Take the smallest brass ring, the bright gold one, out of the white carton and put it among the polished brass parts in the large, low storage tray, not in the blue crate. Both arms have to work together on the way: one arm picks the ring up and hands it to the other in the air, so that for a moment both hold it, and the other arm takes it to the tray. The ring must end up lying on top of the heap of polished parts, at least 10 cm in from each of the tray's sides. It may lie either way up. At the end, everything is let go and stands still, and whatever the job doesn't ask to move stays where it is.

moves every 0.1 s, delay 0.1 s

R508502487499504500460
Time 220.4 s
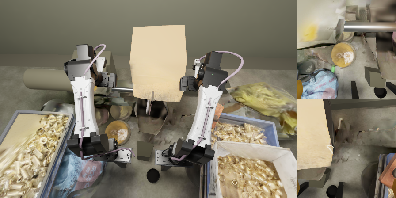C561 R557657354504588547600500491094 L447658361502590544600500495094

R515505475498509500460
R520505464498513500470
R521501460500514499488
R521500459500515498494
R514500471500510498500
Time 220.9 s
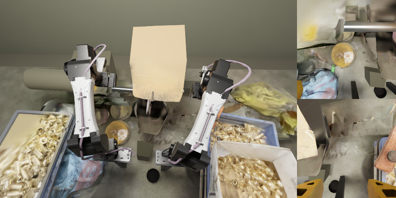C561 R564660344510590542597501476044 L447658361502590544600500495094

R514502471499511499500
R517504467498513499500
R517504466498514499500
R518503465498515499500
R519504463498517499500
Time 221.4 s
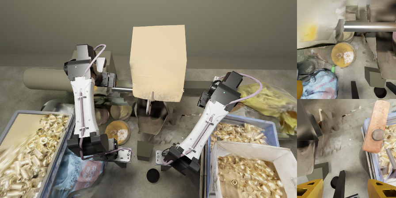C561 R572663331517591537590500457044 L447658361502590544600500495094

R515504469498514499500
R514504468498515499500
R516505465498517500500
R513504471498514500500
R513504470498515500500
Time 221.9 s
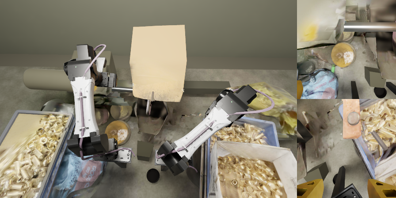C561 R582666317525593528575500434044 L447658361502590544600500495094

R515505467498517500500
R512504472499514500500
R513504471499514500500
R516505468498516500500
R515505473498513500500
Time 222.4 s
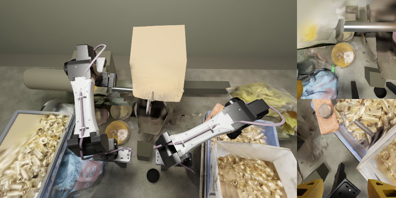C561 R588668306528594520559500419044 L447658361502590544600500495094

R517507472498513500500
R519509468498515501500
R518509469498514501500
R518510469498513502500
R519510466498514502500
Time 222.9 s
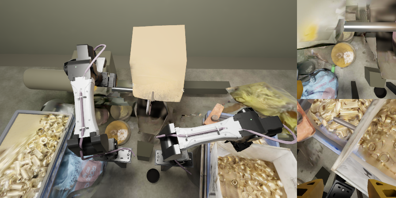C561 R596671294530595512539500408044 L447658361502590544600500495094

R521511462498515502500
R514508474499509502500
R514508474499508502500
R516509471499509501500
R521511464499511501500
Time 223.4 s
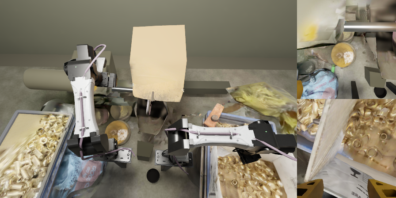C561 R603676282527596506522500402044 L447658361502590544600500495094

R516508472499508501500
R515509473499507501500
R517510470499507500500
R520514465499508501500
R516511473499506501500
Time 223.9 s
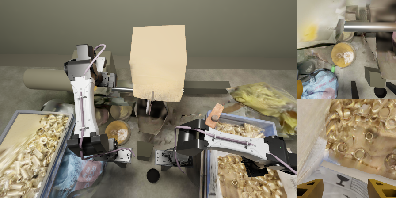C561 R610683270523597503508501400044 L447658361502590544600500495094

R512516478499504501500
R510521480499504500500
R506532480499505502500
R500530486500503504500
R499532489501503504500
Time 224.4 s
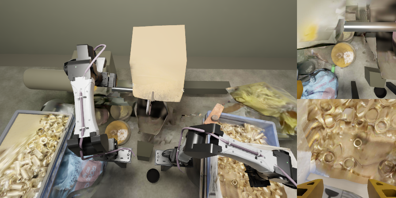C561 R615693262521598501500501400044 L447658361502590544600500495094

R501534489
R500540490500502503500
R498533493501501503500
R498528494
R500524495500501501500
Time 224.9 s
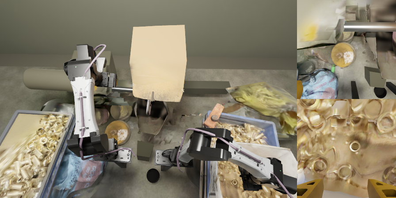C561 R616708258518598502496502400044 L447658361502590544600500495094

R499523496
R498521497
R498516497
R499513497
R499511496
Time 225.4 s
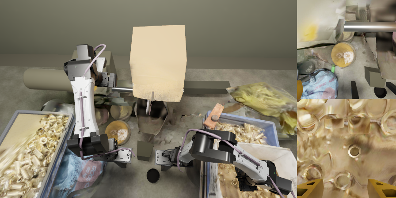C561 R616715258517598502496503400044 L447658361502590544600500495094

R499511496
R499511496
R499511497
R499509497
R499506497
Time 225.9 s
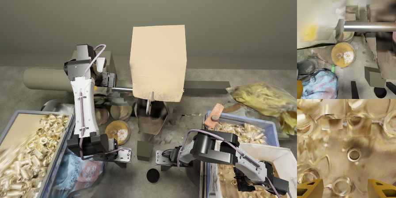C561 R616719258517598502496503400044 L447658361502590544600500495094

R499503497
R500503497
R500503497
R499502497
R499501498
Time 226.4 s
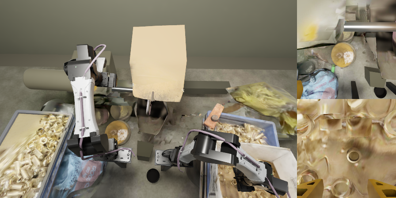C561 R616720258517598502496503400044 L447658361502590544600500495094

hold
hold
hold
R502510497
R503520494
R501526494
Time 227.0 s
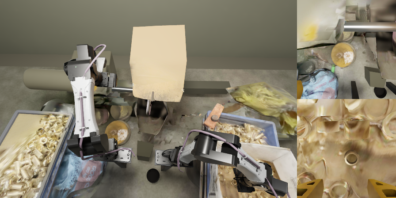C561 R617723256519598501496502400044 L447658361502590544600500495094

R499524497
R500518499
R500510500
R500509500
R501508499
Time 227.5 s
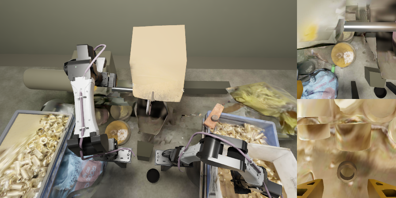C561 R617731255517598501496502400044 L447658361502590544600500495094

R501510500
R500509500
R500509500
R501509500
R501507501
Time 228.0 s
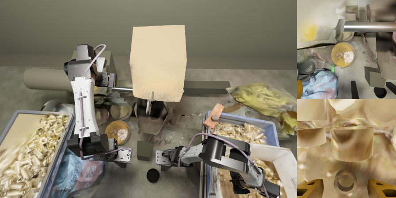C561 R618734255517598501496502400044 L447658361502590544600500495094

R500504501
R499504501
R500504501
R499504501
R499504501
R499503500
R499503500
R499503501
R499503500500500501468
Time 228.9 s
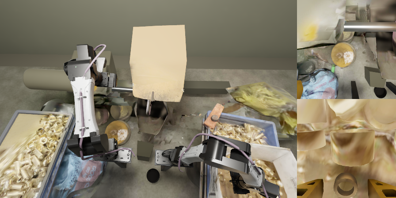C561 R618735255518598502496502400043 L447658361502590544600500495094

R499503501500500501468
R498501501500500501484
R499500501500500501488
R499500501500500501488
R499500501500500501488
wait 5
R499485498500501500490 L500500500500500500460
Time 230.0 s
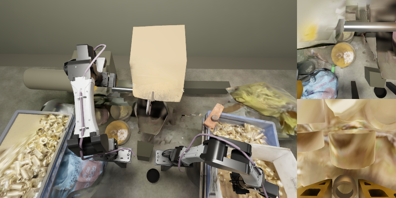C561 R618735255517598502496502400024 L447658361502590544600500495094

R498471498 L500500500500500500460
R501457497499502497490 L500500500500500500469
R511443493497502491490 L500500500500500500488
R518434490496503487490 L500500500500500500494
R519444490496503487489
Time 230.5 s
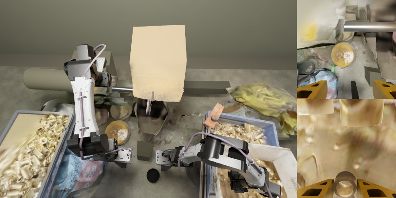C561 R612728257508600504495504400017 L447658361502590544600500495044

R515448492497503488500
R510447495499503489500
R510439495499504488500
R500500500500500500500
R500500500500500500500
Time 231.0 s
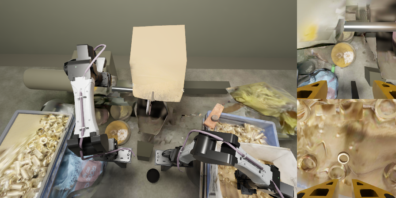C561 R613713255512599502493503400011 L447658361502590544600500495044

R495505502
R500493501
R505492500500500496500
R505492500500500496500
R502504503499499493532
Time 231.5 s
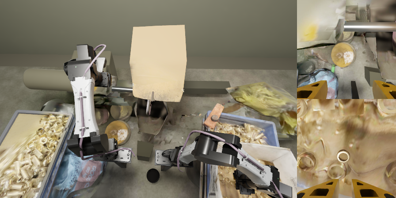C561 R610716256507600504493504400011 L447658361502590544600500495044

R499517505498498490532
R496524507498498490516
R496520507498497491500
R501514505499497491500
R502505504500498493500
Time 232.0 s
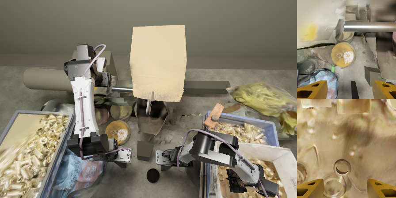C561 R609727256514599500494501400043 L447658361502590544600500495044

R504502503500498494500
R507502503500498495500
R507504503501498495500
R506505503501498496500
R504507504502499497500
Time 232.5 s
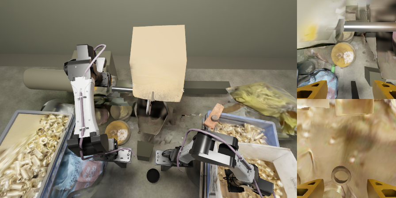C561 R610730256519598498494499400043 L447658361502590544600500495044

R503509504502499498500
R503510504502499498500
R503508504502499498500
R502505504
R503502504
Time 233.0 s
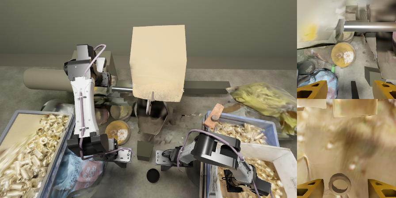C561 R610733256519598498494499400043 L447658361502590544600500495044

R503501504502499498500
R503500504502499498500
R503500503502499498500
R503500503
R502500503
R501500503
